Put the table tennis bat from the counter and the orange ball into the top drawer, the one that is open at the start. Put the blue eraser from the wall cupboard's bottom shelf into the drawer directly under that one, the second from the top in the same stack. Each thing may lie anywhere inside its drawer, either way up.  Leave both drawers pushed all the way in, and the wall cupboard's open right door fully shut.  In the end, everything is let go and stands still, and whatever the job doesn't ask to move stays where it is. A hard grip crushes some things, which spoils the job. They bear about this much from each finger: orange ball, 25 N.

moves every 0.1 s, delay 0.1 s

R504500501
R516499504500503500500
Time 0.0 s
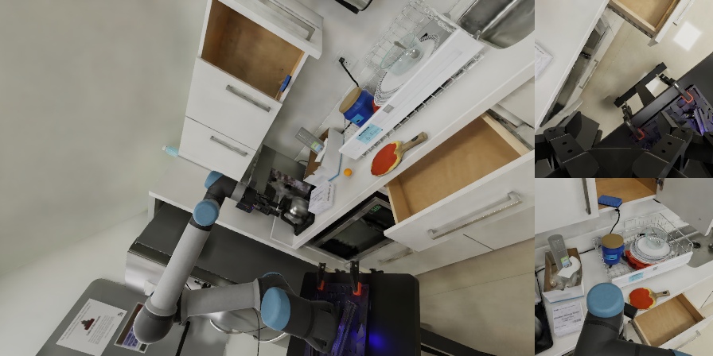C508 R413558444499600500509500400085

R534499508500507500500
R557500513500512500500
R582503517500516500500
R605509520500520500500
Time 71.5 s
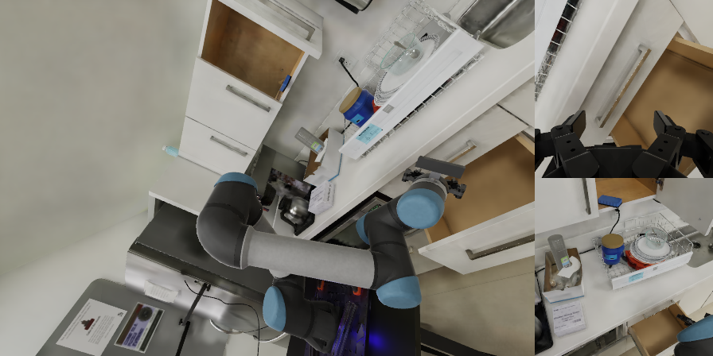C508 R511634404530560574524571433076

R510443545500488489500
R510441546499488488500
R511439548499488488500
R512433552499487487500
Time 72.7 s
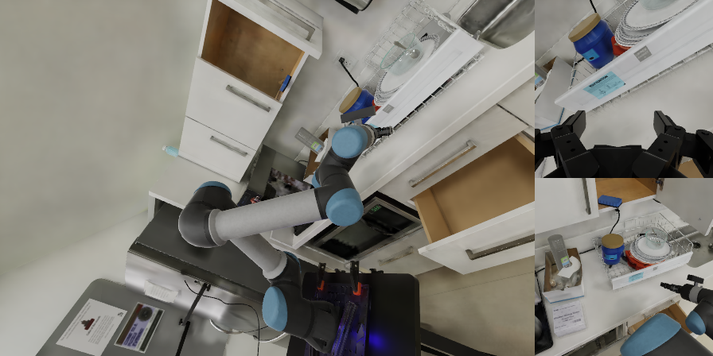C508 R518589440522553582563556447076

R508438548500488488500
R509431553500487487500
R507444542500489489500
R507441545499489489500
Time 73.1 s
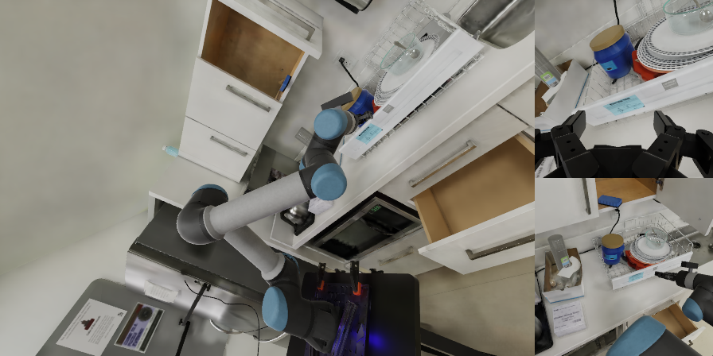C508 R520575452518552584574549453076

R507438547499488488500
R507432552499486487500
R508426557499485485500
R506441544500488488500
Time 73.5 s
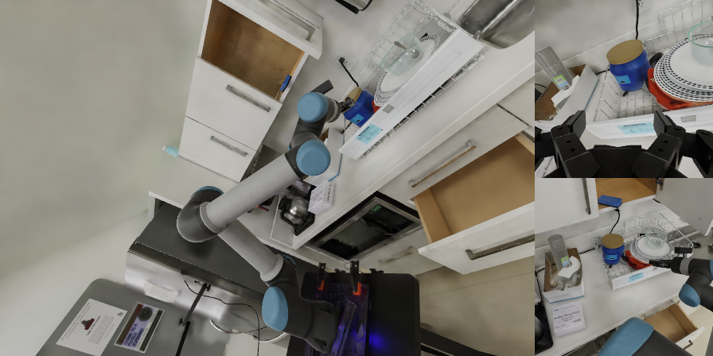C508 R522561463515551585582541461076

R506439546500488488500
R506438547500488488500
R507433552500487487500
R507429557499486486500
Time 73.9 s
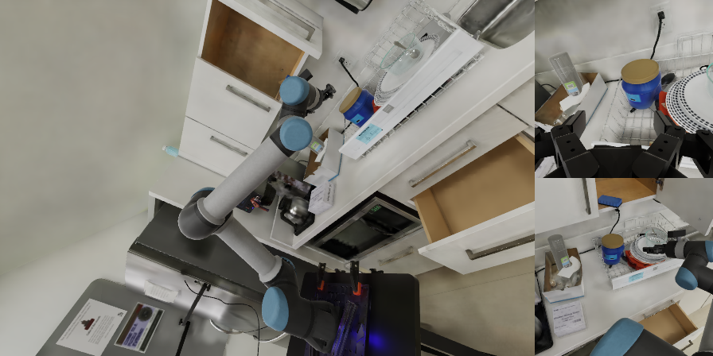C508 R524546474511550586590532470076

R506445545499489489500
R506444546499488489500
R506442547499488489500
R507436552499486488500
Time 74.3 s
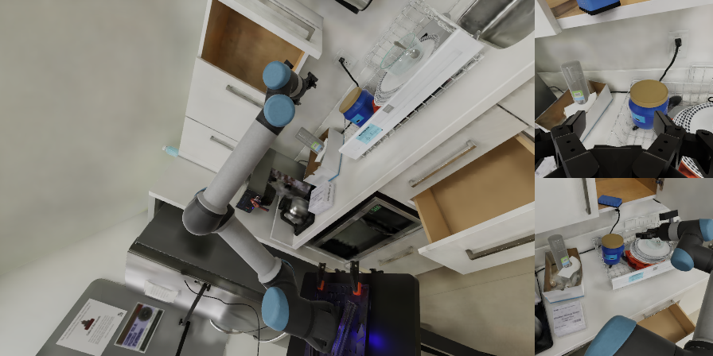C508 R525530486507549587595522479076

R507431556499485487500
R507428559499485486500
R505445545500488489500
R505444546500488489500
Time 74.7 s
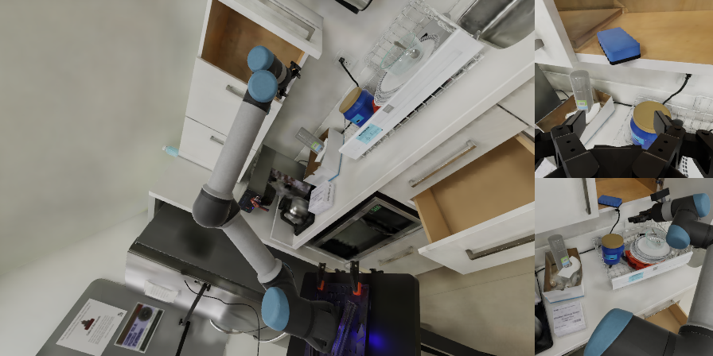C508 R527514499502549587599512491076

R506443547500488488500
R505455537500490491500
R503469527500493493500
R501483516499496496500
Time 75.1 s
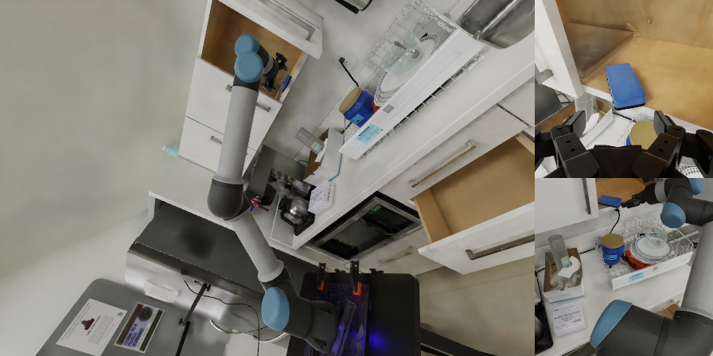C508 R529500510499549587600502500076

R501493508
R501498504
R501501501
R501502500
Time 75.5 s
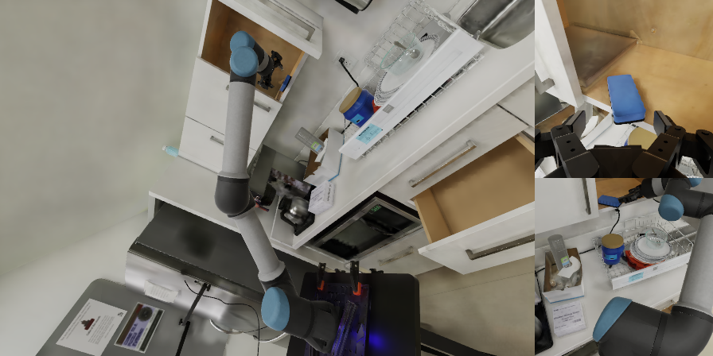C508 R529497513498550587600500503076

R501502500
hold
hold
hold
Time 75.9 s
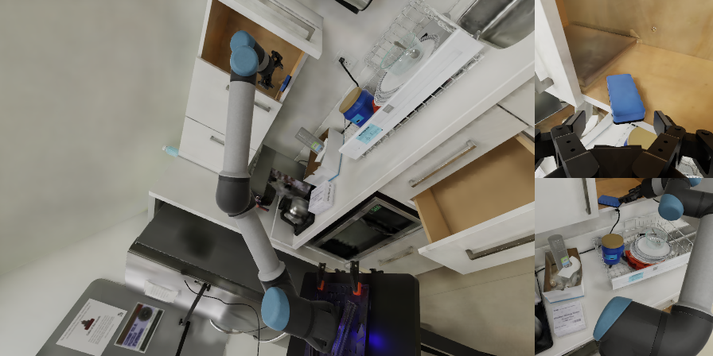C508 R529498513498550586600500503076

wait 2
R501504504
R503507508
R504511512
R504511512
R504513513
R504514515501500501500
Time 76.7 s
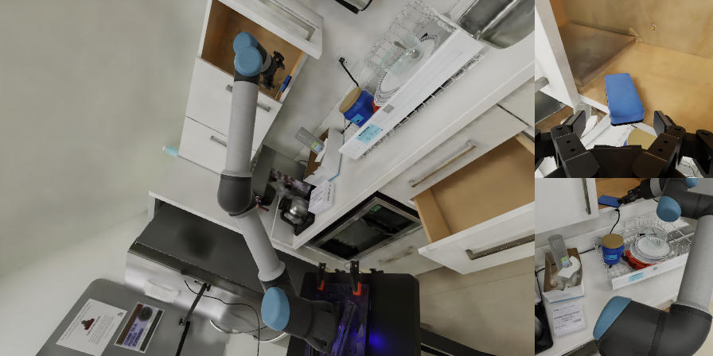C508 R530500515498550586600500503076

R505515516
R504513514
R504513515
R503513516
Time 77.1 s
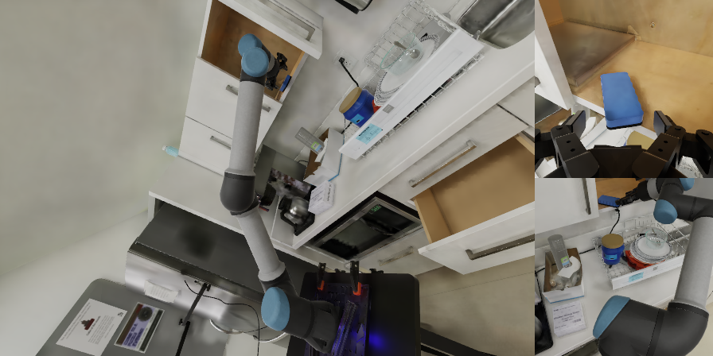C508 R531503518498550587600500503076

R503513517
R502513519
R501512520
R500511519
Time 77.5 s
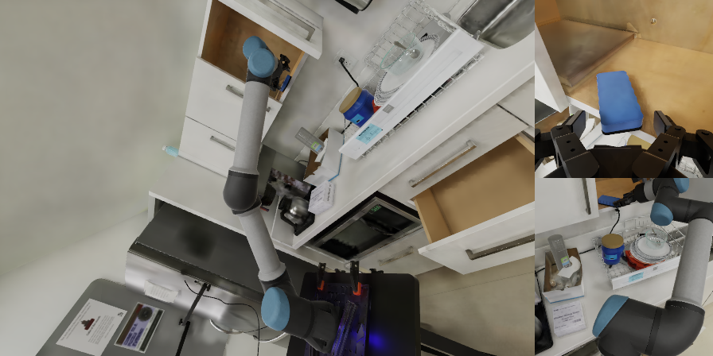C508 R531506522497549587600501503076

R500508515
R500505510
R500503506500501500460
R500501503500501500460
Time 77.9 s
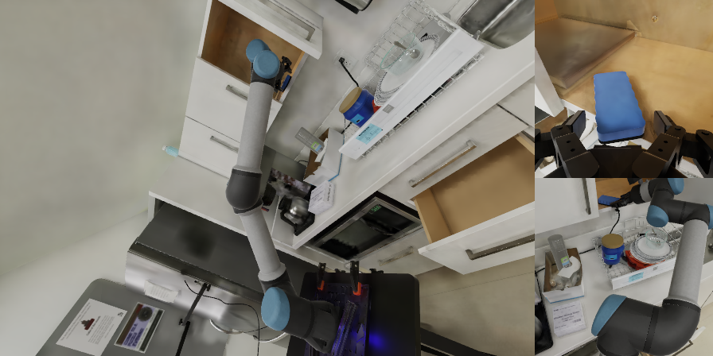C508 R531508526497549587600501503076

R500500502500501500460
hold
R500499500500500500460
R500499499500500500460
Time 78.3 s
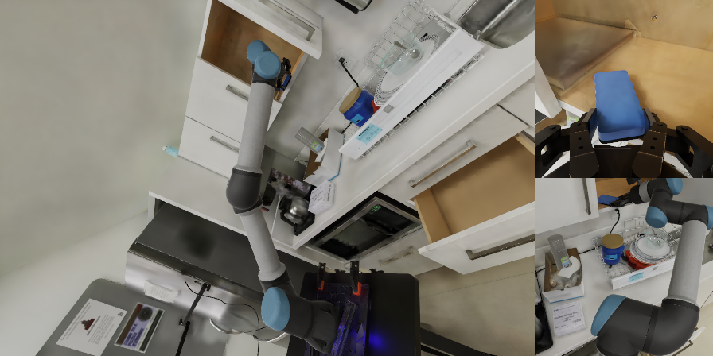C508 R532509527498549587600501502049

R500499499500500500460
R500499499500500500460
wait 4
R494482488
R487465476
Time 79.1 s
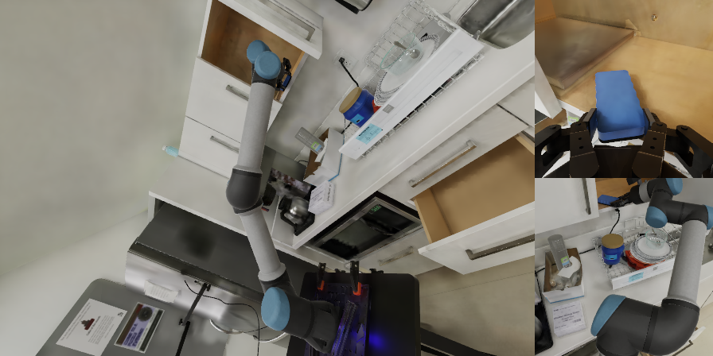C508 R532509527498550587600501502049

R481451464
R476442455
R473438451
R472437448
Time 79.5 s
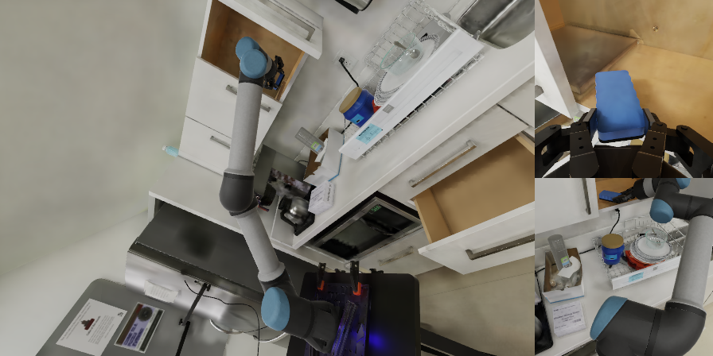C508 R528499520498550587600501502049

R471436447
R470436446
R477450459
R484465472
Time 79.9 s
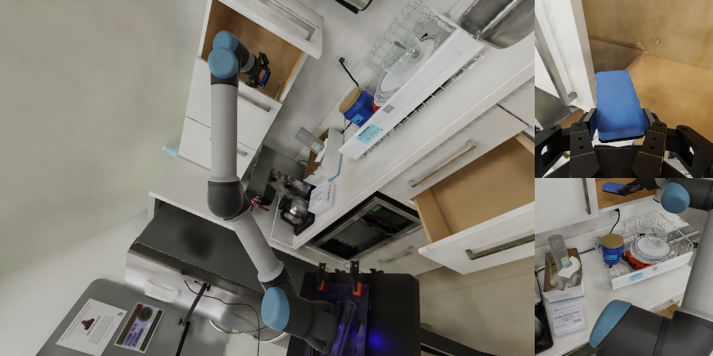C508 R521484507498550587600501502049

R491479484
R495489492
R498494496
R499496497
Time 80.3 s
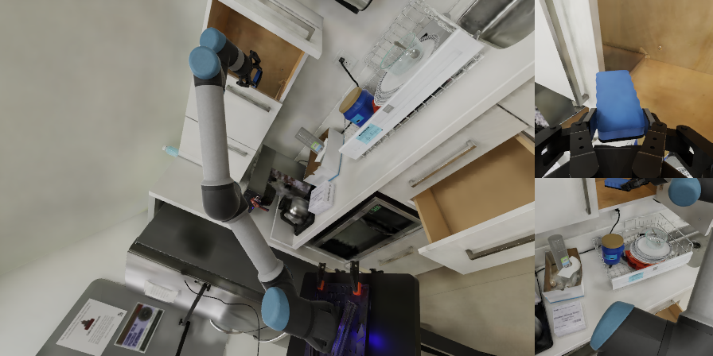C508 R518478502498550587600501502049

R500498498
R500499499
hold
hold
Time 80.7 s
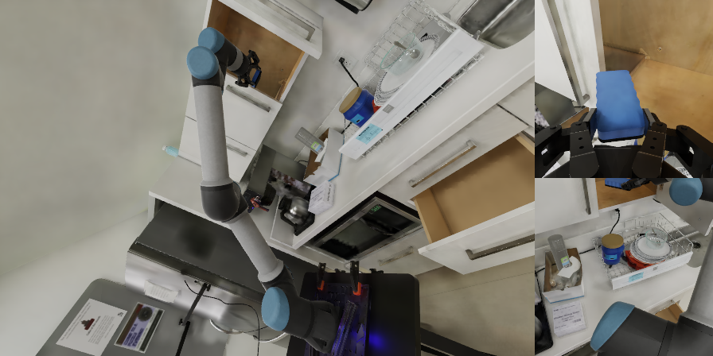C508 R518477502498549587600501502049

hold
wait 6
R501502499
R504506495
R508514489499500499490
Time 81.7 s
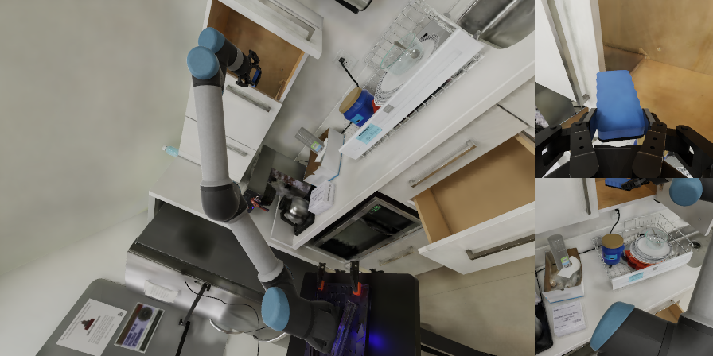C508 R518477502498549587600501502048

R514523481498501499490
R519533473497502499490
R522544464497503499490
R524555455496503499490
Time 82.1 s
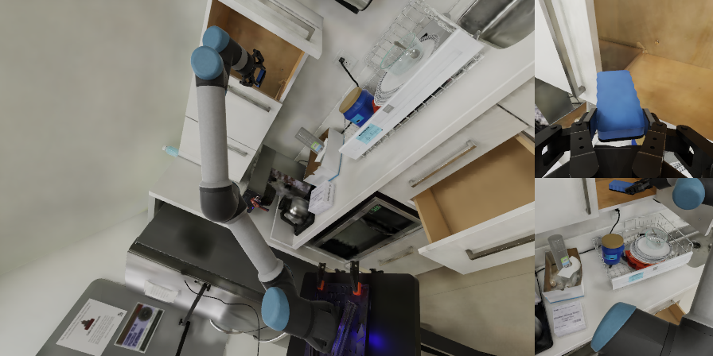C508 R521482498499550586600501501048

R523566447496504499490
R521576439496504499490
R516585433495504499490
R510593428495504499490
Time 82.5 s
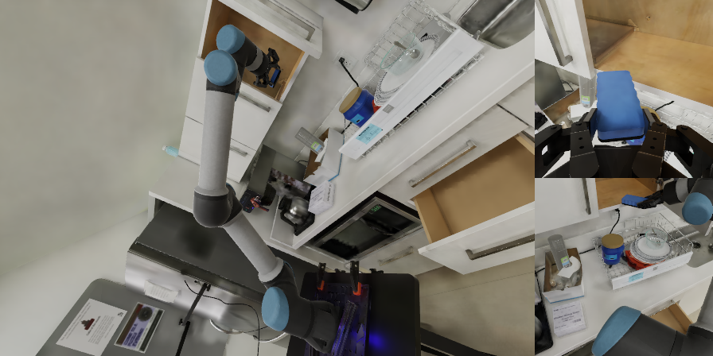C508 R526497486502553585600500498048

R501600424495504499490
R491606422495504499490
R489582440496503499490
R481585440496503499490
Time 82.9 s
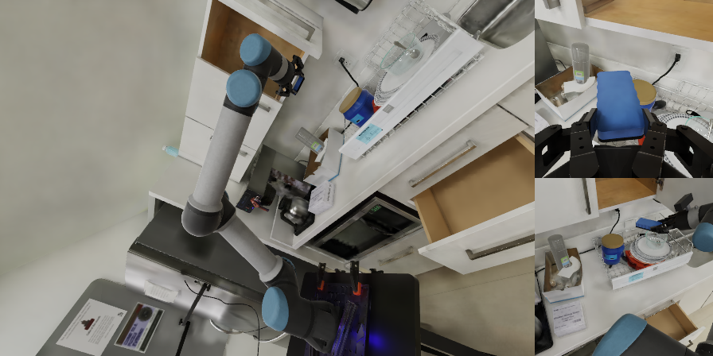C508 R528521469505557582600500495048

R472588440496503500490
R462597436496503500490
R450604435496503500490
R458581450497503500490
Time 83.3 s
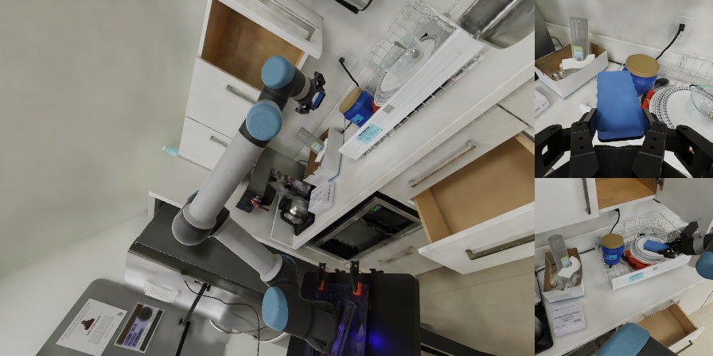C508 R522542454507559580600499492048

R451581453497503500490
R444580457497503500490
R435584458497502501490
R427586461497502501490
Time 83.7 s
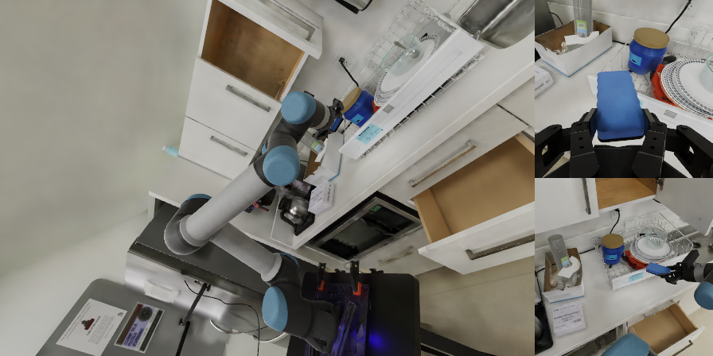C508 R510563443508561579599499490048

R424583465497502501490
R423577471497502501490
R427569477
R433559483
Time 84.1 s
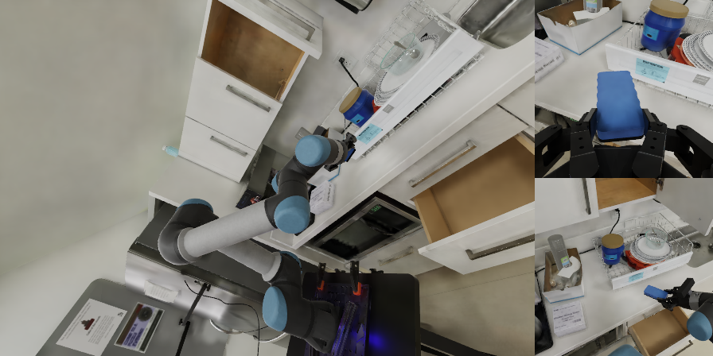C508 R492583434509563577599500488048

R441549488
R452538492
R465527495
R478517496
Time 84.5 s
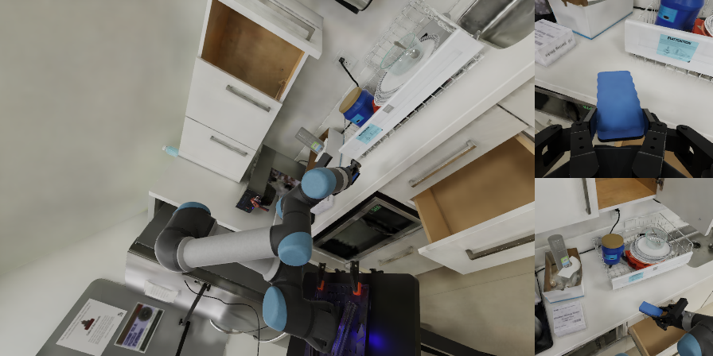C508 R477595431509564576599500488048

R488509498
R494505498
R497502498
R499501499
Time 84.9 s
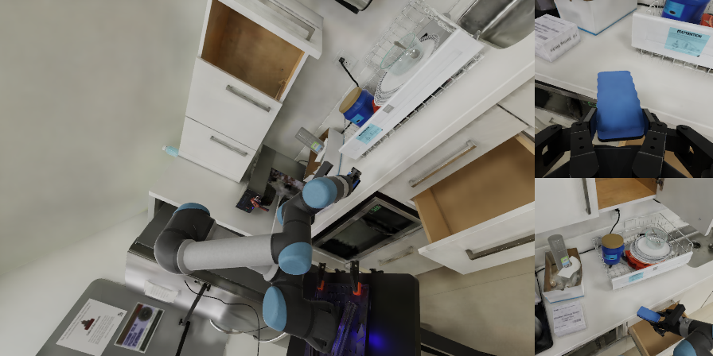C508 R473599431509564576599500488048

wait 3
R502502499
R508506497498497500490
R516514494497494500490
R526525491496489500490
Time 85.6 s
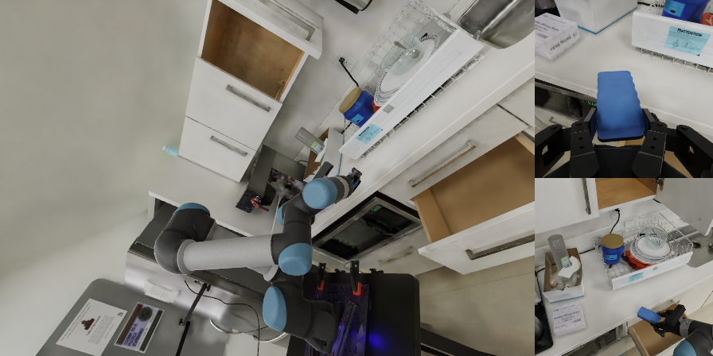C508 R473599430509564576599500488048

R536538488494484500490
R544553487494479500490
R550568486493474500490
R553584486493470501490
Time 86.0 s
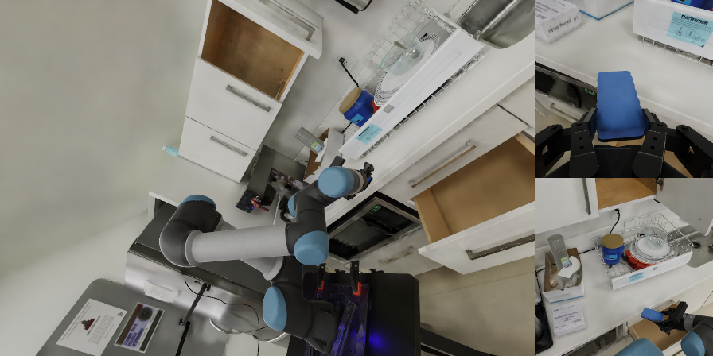C508 R481607427501568574600499500048

R553600487494466501490
R550615488495463501490
R537593493497471501490
R531603495498469502490
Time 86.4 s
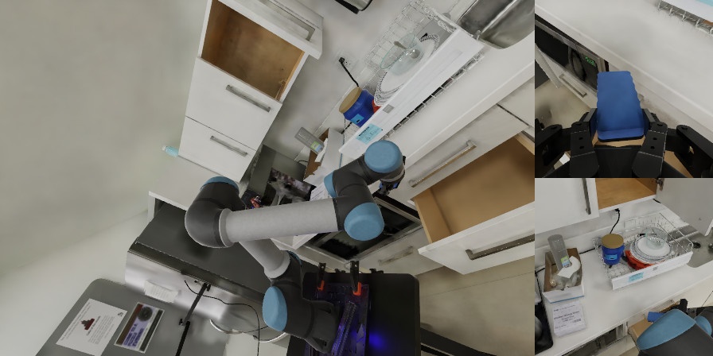C508 R494628423482572567597500526048

R524612497499468502490
R519628498500464503490
R512605500501471503490
R505612501502469503490
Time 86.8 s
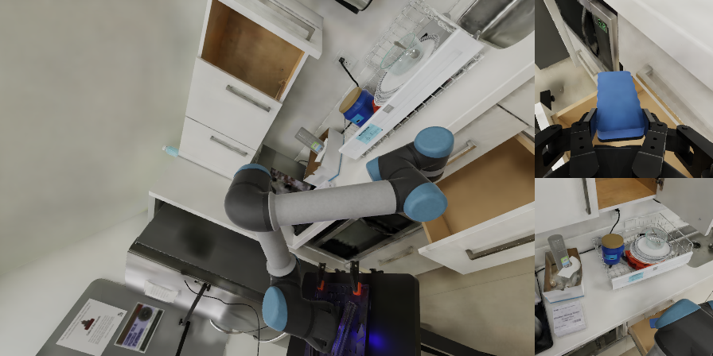C508 R501654421464572559587502550048

R497616502503469504490
R490624503504467504490
R483626504505467505490
R478620504506469505490
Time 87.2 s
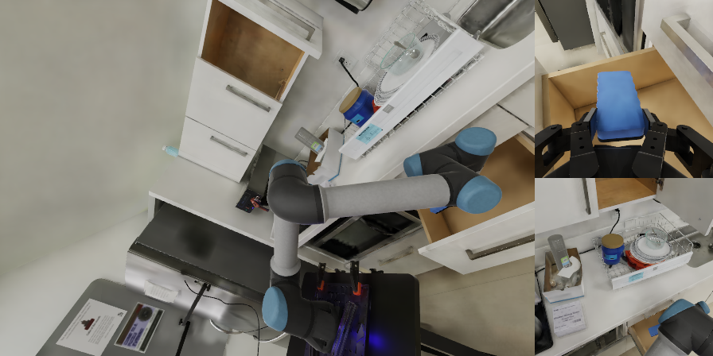C508 R502681421449570549571502571048

R475606504506473505490
R475587504505477505490
R479564504504483504490
R485542503503489503490
